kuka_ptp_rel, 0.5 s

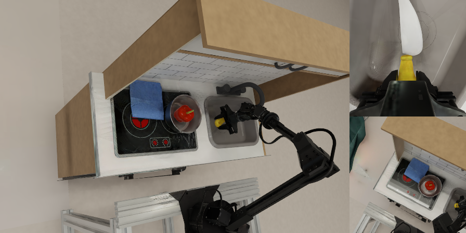R joints -33 34 18 0 38 40, 280 -180 1, 0 -1 -100, -96 -30 0, 27. Camera 146 500 700, 18 -57 -80, -11 -82 56

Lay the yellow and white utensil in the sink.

PTP_REL {A1 0.01, A2 4.64, A3 -0.95, A4 0.04, A5 -3.51, A6 -0.05}
GRIP(19.8)
